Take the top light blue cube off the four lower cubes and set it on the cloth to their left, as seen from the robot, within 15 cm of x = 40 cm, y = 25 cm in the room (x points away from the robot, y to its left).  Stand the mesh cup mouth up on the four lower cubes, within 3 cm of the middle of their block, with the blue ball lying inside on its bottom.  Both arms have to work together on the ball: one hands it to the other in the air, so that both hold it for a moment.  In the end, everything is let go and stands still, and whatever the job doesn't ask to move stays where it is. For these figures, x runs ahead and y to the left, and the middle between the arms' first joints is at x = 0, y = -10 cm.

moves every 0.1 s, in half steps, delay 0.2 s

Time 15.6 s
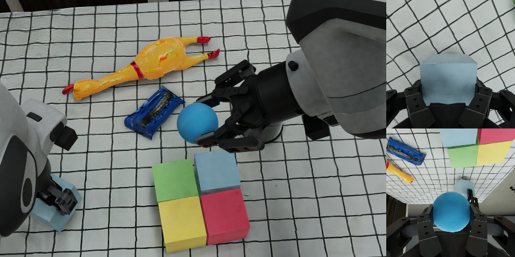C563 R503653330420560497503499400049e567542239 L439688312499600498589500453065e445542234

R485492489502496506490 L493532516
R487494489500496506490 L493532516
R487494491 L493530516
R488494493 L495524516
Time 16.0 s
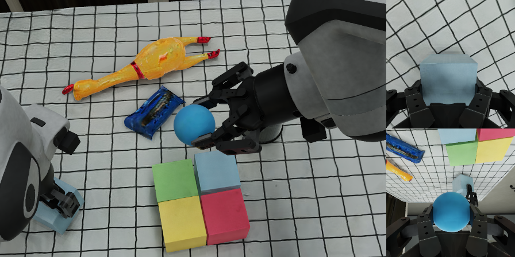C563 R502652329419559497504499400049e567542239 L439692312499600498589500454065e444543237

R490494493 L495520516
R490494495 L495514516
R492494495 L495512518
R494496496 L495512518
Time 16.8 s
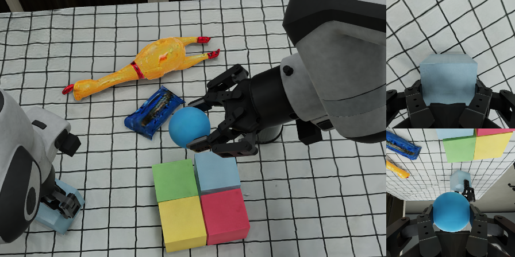C563 R500652328418558495505499400049e567542238 L438694313499600499589500454065e443544240

hold
hold
hold
L502500498500500500520
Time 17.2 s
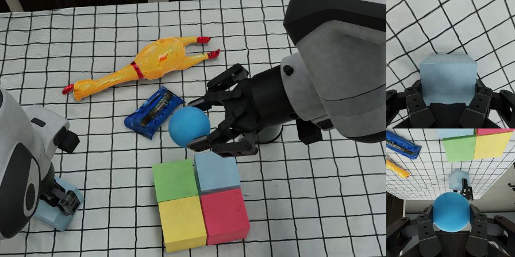C563 R500651328418557495505499400049e567542238 L438695314499600499589500455065e443545242

L502502498500500500520
L502502498500500500520
L500504498500500500515
L500484498500500500506
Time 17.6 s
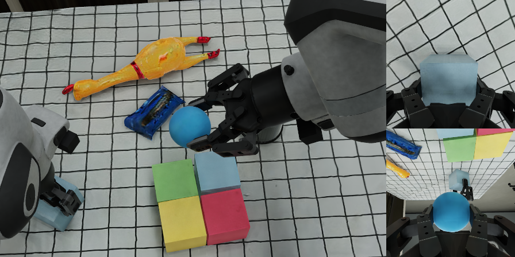C563 R500651328418557495505499400049e567542238 L438695314499600499589500455075e443545243

L500464498
L500428498
L500396496
L505378492495496486500
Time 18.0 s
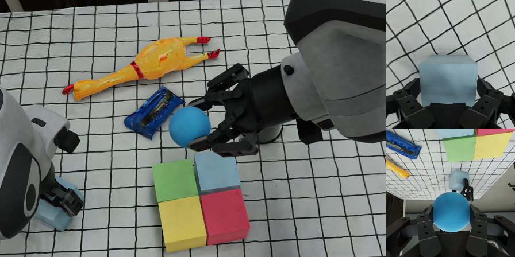C563 R500651328418557495505499400049e567542238 L438695315499600499589500455085e443544242

L509370489492492469500
L519374487491490457500
L525380488491488451500
L540386495492488449500
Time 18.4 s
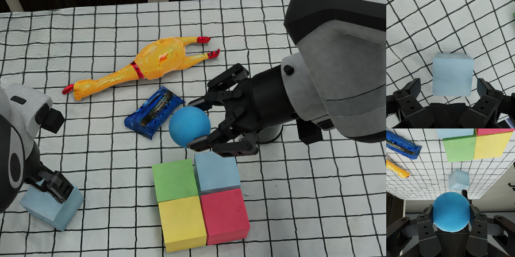C563 R500651328418557495505499400049e567542238 L436682316505600497591494460085e445542231

L556390502490490445500
L570396509490490445500
L579400516492490443500
L587406520492490443500
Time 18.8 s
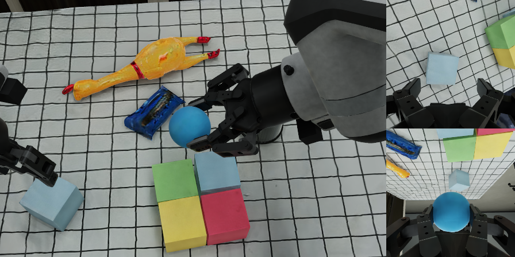C563 R500651328418557495505499400049e567542238 L438667316528596494591472470085e446540224

L592410525492490443500
L596416527492490441500
L600422531492490441500
L604430531492488441500
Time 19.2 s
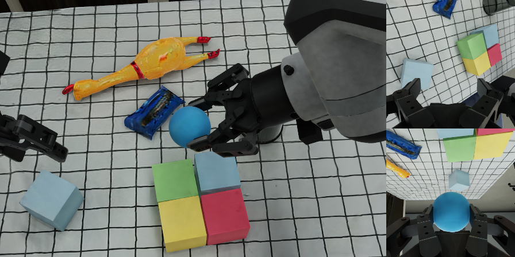C563 R500651328418557495505499400049e567542238 L447656319550586494584450480085e444541223

L606436532492488441500
L610444530492488441500
L614450526492488441500
L611462522494490445500
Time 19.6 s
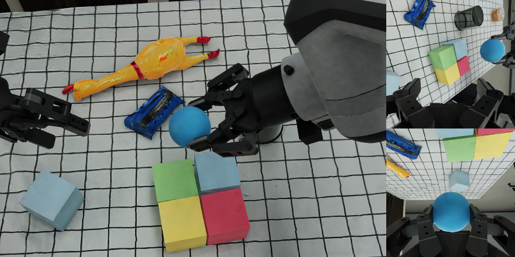C563 R500651328418557495505499400049e567542238 L458649323571571496570429490085e443541227

L601470515496492450500
L589476510497494456500
L566476505502498468500
L556478500504498472500
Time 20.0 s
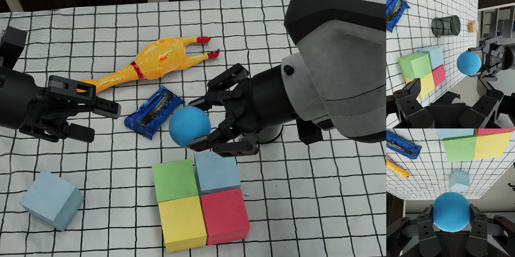C563 R500651328418557495505499400049e567542238 L470647326584555499555416499085e442542232

L552476498506500476500
L552476496506500476500
L553476494508500478500
L551476494507502480500
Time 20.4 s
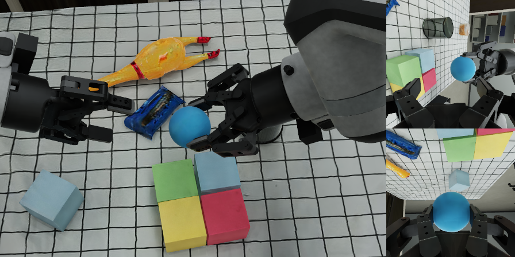C563 R500651328418557495505499400049e567542238 L476648328589546501546411504085e442543236

L549476493507502480500
L548476495507502480500
L548476495507502480500
L542474495509502483500
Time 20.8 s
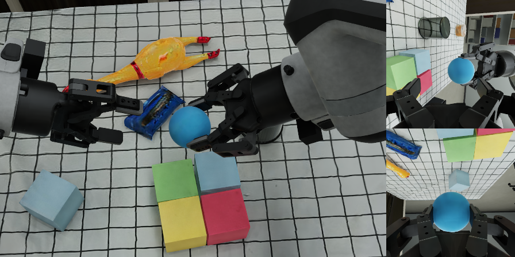C563 R500651328418557495505499400049e567542238 L479649328591542502542409506085e442543238

L536472495509502485500
L532470494509502487500
L530468494509504489500
L530468494509504489500
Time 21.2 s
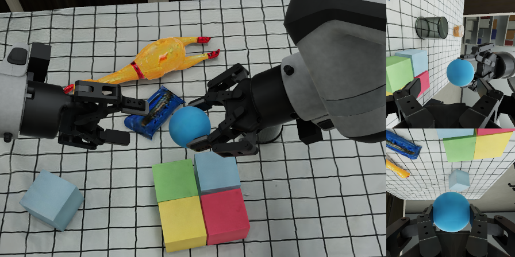C563 R500651328418557495505499400049e567542238 L481650328592539503539408507085e442544240

L530468494509504489500
L525472494509502491500
L517480493506502494500
L507486492
